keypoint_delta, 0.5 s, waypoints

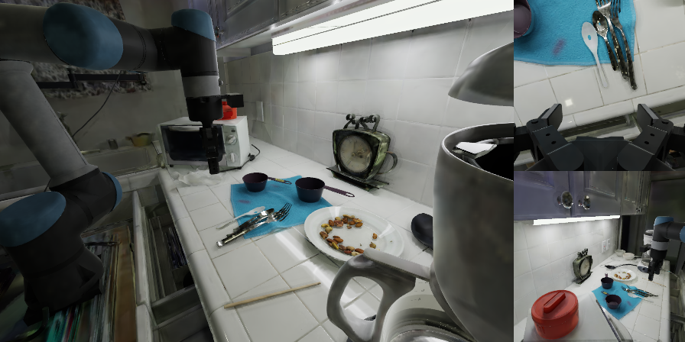R -115 182 490, 0 100 -1, 24 -1 -97, 85. Camera 356, -2 39 92, 100 5 0

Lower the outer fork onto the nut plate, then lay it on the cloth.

R519610418472499490527499511
